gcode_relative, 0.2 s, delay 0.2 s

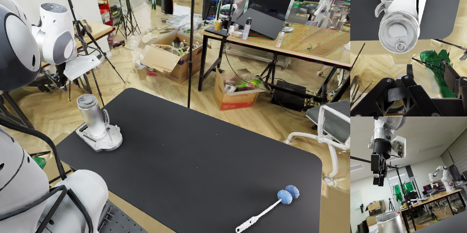R 350 506 395, -1 33 -94, -100 -5 -1, 46. Camera 41 -272 901, 58 42 -70, 59 -81 0

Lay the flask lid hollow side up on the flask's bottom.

G91 G1 X-0.7 Y0.4 Z0.2 A0.0 B0.0 C-0.2 S83.8
